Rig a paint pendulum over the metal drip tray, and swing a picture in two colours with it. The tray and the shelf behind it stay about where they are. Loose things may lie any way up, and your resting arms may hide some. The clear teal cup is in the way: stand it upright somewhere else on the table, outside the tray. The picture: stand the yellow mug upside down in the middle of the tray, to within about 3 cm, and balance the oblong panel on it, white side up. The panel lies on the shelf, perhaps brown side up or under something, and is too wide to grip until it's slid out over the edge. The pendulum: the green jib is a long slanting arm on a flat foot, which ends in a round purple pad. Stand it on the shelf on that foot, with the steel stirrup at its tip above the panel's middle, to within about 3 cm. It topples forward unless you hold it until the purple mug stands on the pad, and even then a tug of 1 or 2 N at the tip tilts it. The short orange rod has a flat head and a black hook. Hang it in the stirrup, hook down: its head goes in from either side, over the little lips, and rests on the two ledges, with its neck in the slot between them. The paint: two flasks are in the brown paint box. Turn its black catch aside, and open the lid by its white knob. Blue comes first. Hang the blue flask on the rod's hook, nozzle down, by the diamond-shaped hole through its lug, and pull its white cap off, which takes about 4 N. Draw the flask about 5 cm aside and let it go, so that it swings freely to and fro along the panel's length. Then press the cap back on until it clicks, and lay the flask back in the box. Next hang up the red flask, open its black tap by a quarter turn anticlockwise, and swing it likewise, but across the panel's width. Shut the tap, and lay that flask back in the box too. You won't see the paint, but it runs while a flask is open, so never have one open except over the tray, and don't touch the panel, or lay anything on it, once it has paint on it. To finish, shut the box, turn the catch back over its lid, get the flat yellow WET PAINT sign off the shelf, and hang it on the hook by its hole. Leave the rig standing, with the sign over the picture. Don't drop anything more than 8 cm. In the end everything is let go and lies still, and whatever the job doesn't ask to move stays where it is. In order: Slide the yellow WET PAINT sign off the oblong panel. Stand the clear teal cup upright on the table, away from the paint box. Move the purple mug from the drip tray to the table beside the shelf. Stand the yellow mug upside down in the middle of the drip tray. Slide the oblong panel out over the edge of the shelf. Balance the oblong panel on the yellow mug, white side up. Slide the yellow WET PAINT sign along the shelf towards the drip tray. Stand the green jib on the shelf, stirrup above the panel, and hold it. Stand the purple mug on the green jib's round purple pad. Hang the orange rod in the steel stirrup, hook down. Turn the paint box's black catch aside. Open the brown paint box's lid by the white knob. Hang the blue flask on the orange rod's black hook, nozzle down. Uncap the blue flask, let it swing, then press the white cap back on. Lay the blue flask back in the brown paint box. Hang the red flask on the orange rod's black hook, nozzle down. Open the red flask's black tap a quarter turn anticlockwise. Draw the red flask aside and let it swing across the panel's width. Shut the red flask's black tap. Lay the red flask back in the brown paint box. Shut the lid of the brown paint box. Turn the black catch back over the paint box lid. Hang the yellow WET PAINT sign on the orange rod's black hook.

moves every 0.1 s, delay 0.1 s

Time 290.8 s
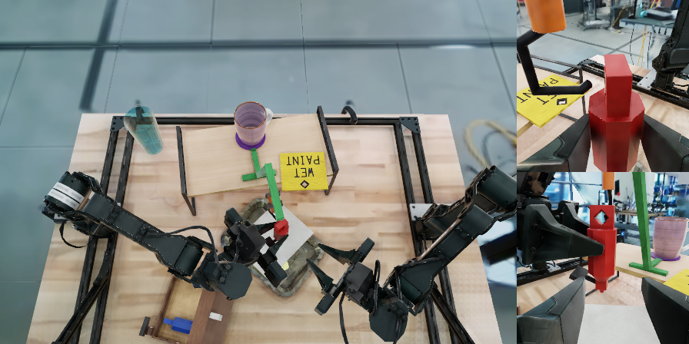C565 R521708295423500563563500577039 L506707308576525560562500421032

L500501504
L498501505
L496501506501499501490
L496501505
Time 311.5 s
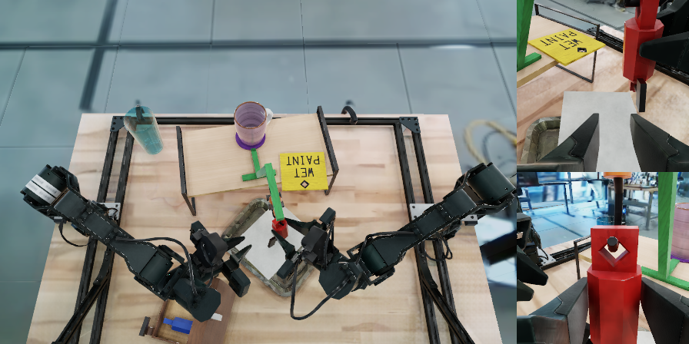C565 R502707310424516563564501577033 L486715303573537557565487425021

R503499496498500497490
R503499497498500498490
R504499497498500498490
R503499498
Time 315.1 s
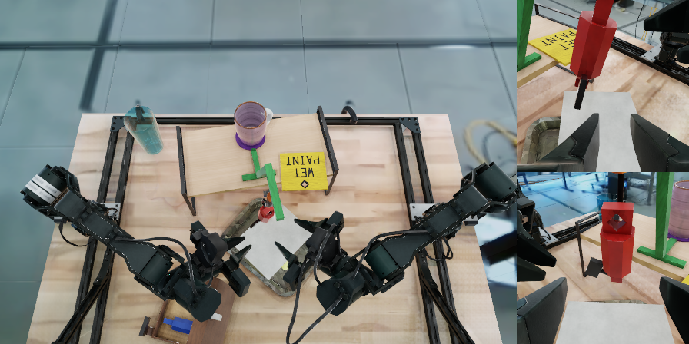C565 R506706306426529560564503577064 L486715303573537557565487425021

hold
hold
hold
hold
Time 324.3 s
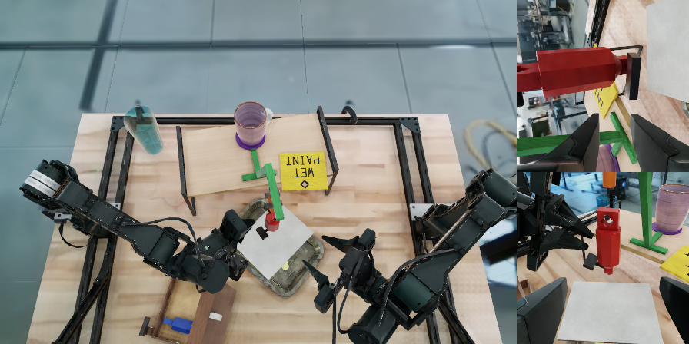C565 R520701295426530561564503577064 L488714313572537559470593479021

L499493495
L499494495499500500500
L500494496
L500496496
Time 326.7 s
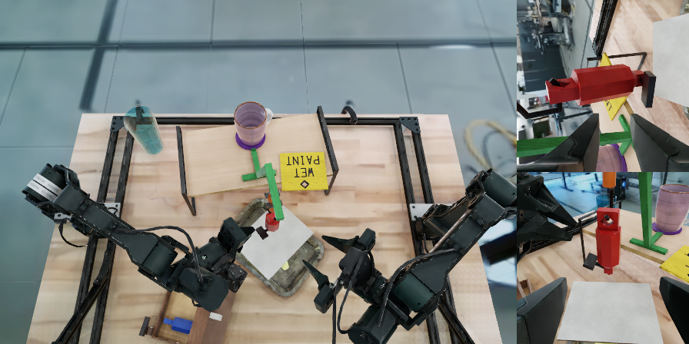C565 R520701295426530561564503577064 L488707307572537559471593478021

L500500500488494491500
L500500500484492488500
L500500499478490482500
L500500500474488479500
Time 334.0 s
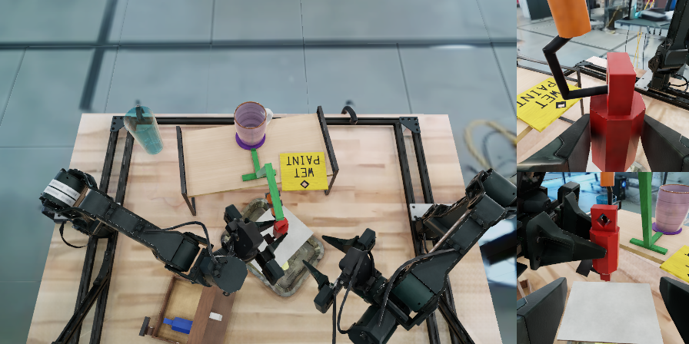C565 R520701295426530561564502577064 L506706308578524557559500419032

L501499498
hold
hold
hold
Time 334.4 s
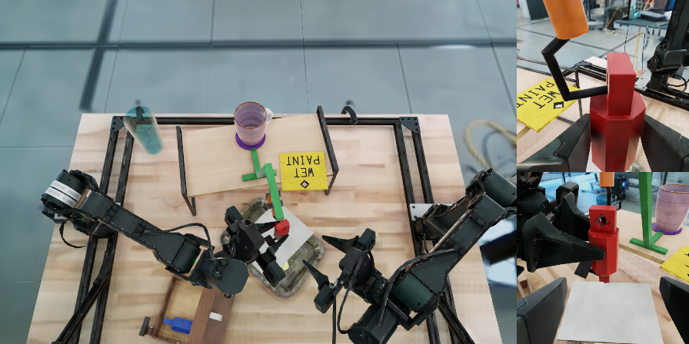C565 R520701295426530561564502577064 L506706308578524557559500419032

hold
L499501501
L498502502
L496503506
L495503508
L494504509
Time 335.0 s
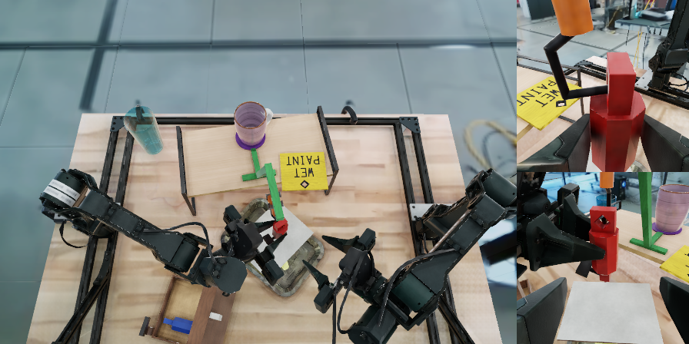C565 R520701295426530561564502577064 L504707310578524557559499419032

L493504508
L494503508
L495503507
L496504506
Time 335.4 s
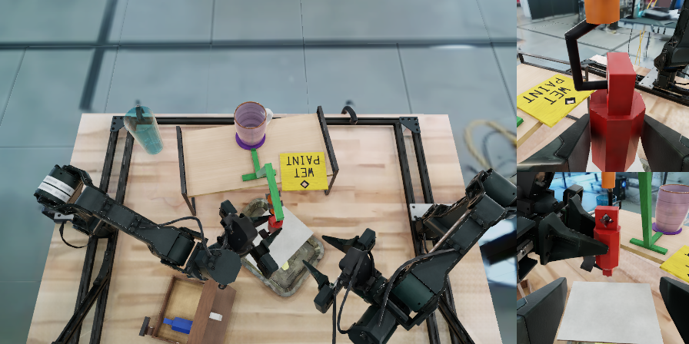C565 R520701295426530561564502577064 L502708312578524557559499419032

L497503505
L499502500
L502501497
L503499495
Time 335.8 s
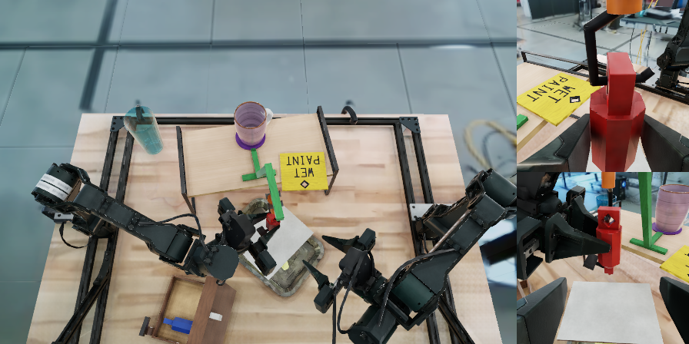C565 R520701295426530561564502577064 L502709313578524557559499419032

L504499495
L503499496
L502499498
L501498499
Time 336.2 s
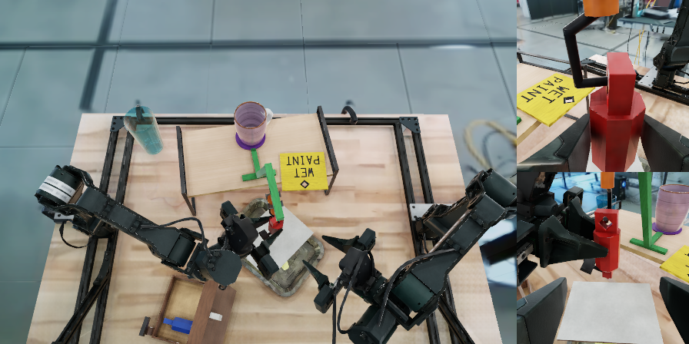C565 R520701295426530561564502577064 L503709311578524557559500419032

L501498499
L501497499
L501497499
L501498499
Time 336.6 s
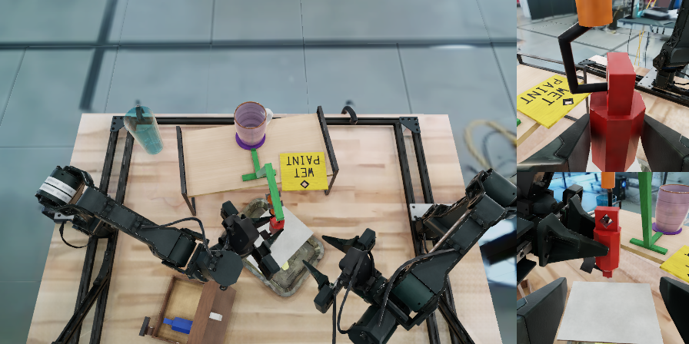C565 R520701295426530561564502577064 L503708311578524557559500419032

L501498498
L502498497
L503498497
L503499496
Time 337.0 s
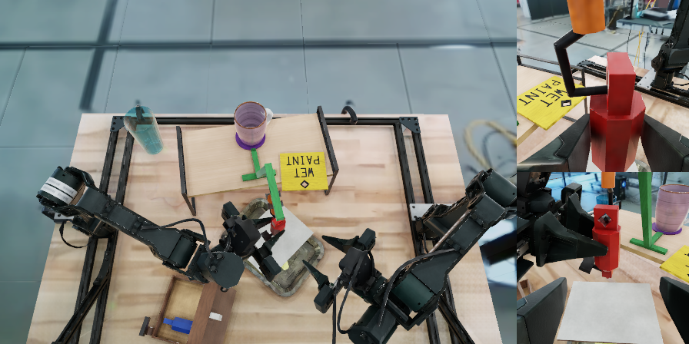C565 R520701295426530561564502577064 L504707310578524557559500419032

L503499496
L502500496
L502500496
L503499496
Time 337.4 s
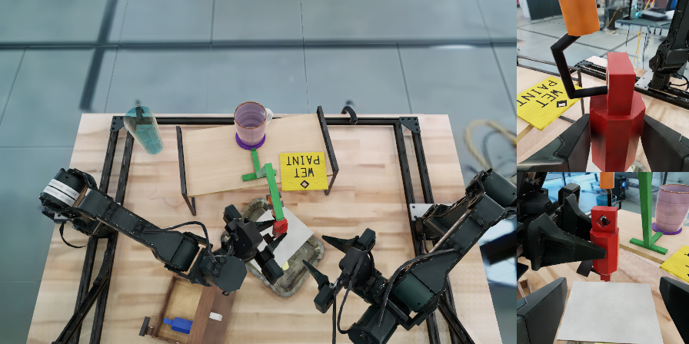C565 R520701295426530561564502577064 L505707309578524557559500419032

L503499497
L501499498
hold
hold
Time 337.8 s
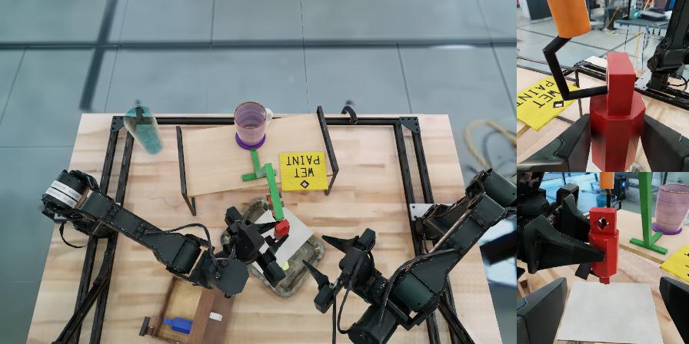C565 R520701295426530561564502577064 L506707308578524557559500419032

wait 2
L499500502
L498501503
L496503506
L495503508
L494504508
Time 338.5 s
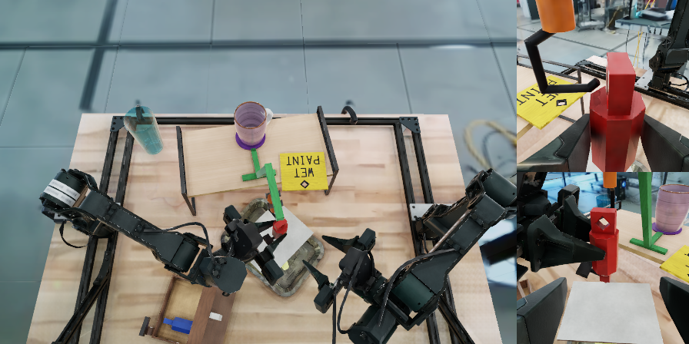C565 R520701295426530561564502577064 L504708310578524557559499419032

L494504509
L495504508
L495504507
L496503506
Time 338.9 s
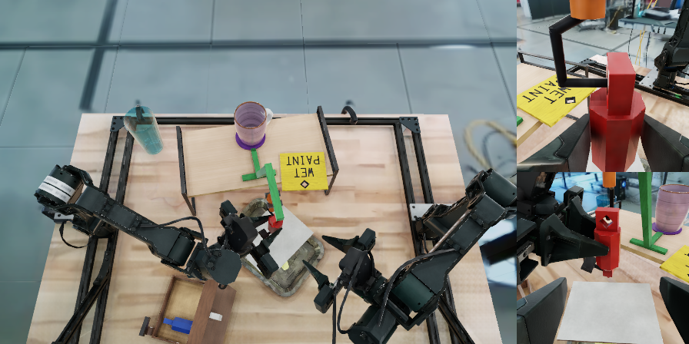C565 R520701295426530561564502577064 L502709313578524557559499419032

L497503505
L500502501
L502502497
L503501495
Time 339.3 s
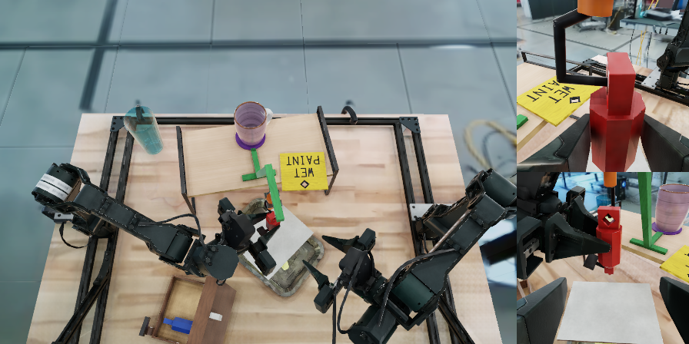C565 R520701295426530561564502577064 L502709313578524557559499419032

L504501494
L503500496
L502500498
L501499498
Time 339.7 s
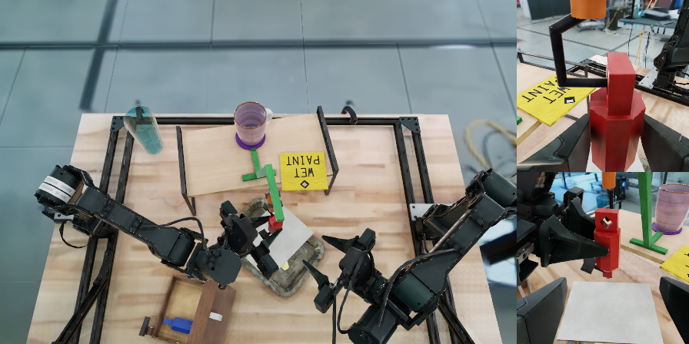C565 R520701295426530561564502577064 L503709312578524557559499419032

L502499498
L502499498
L501499499
L501498498
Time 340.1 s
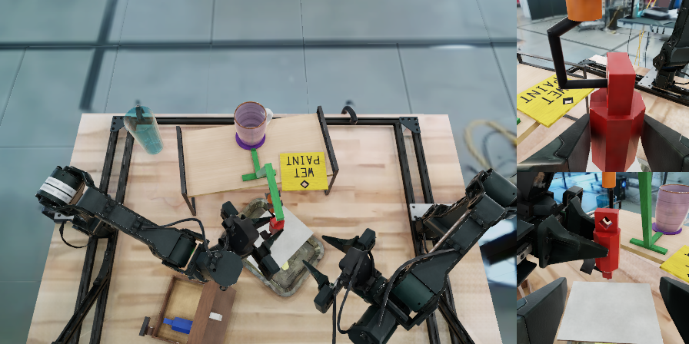C565 R520701295426530561564502577064 L503708311578524557559500419032

L502498498
L503497497
L503498497
L502498497
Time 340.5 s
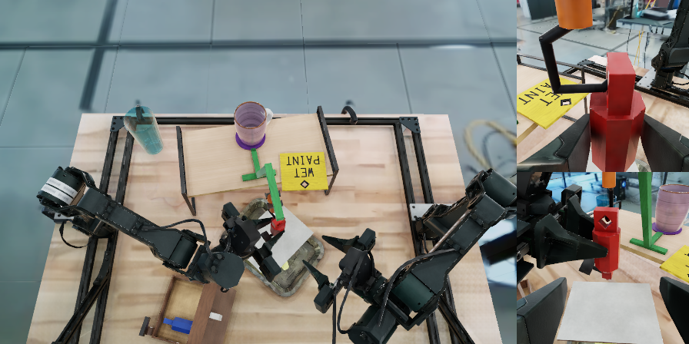C565 R520701295426530561564502577064 L504707310578524557559500419032

L503499496
L503500496
L503499496
L503499496
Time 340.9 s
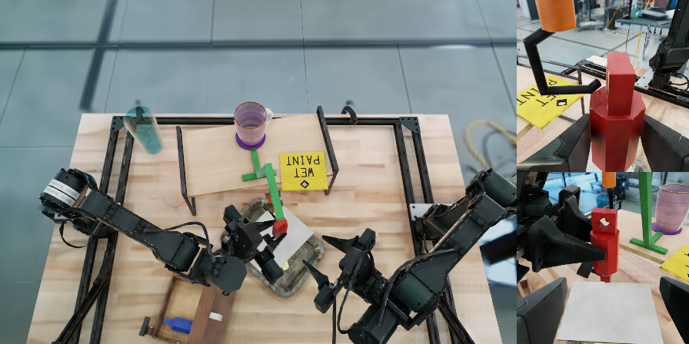C565 R520701295426530561564502577064 L505707308578524557559500419032

L503500497
L502500498
hold
hold
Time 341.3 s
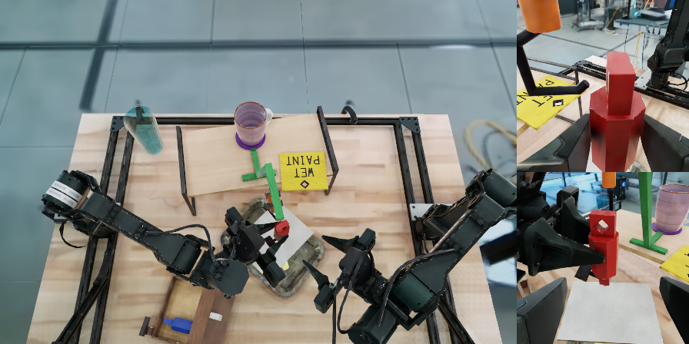C565 R520701295426530561564502577064 L506707308578524557559500419032

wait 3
L499500498502501502490
L497501498504503505490
L495500496506505507490
L494500495508506508490
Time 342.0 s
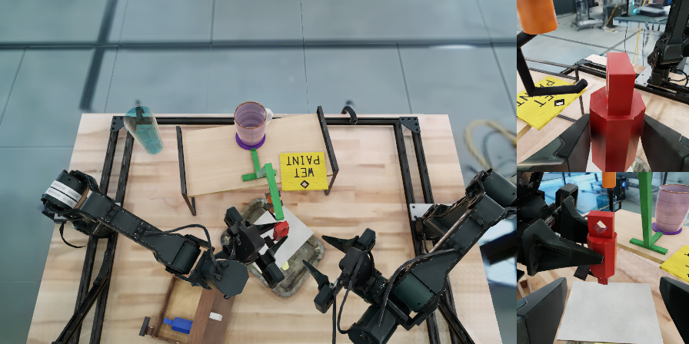C565 R520701295426530561564502577064 L505707307579526556557505418032

L492501493510508510490
L490501492511509512490
L489502492513510514490
L487503491515512515490
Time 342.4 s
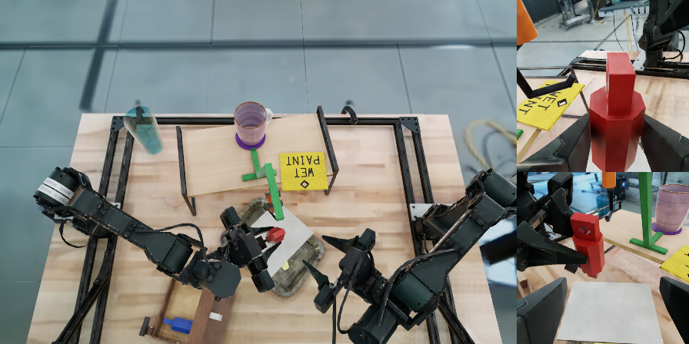C565 R520701295426530561564502577064 L502708304580530551545524414032

L485504491517514516490
L483504490518515516490
L481504490518516517490
L479505490519517518490
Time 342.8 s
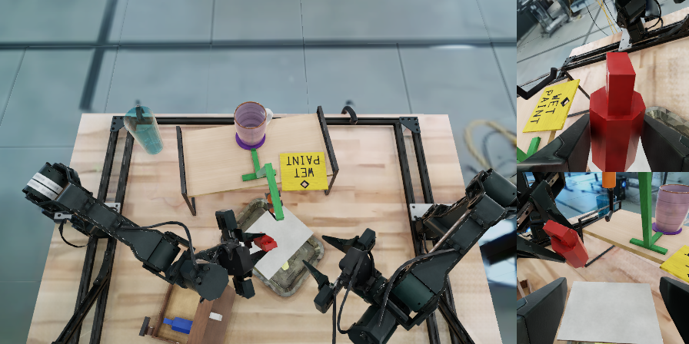C565 R520701295426530561564502577064 L495709301582538543520551416032

L478506491521519518490
L476507492522520518490
L474507492522521518490
L473508492522522518490
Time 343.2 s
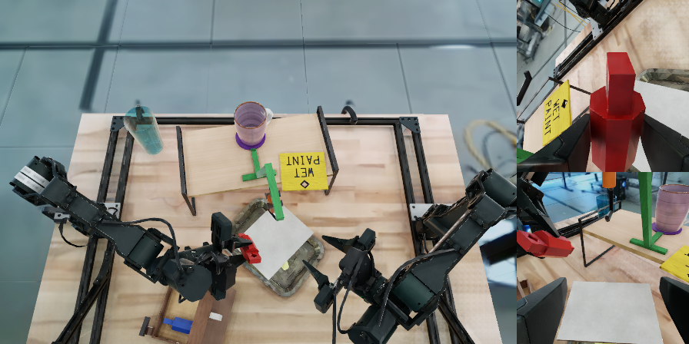C565 R520701295426530561564502577064 L485711297581550532479575437032

L472509493523523517490
L470508494523524517490
L469508495522525517490
L468509497521526516490
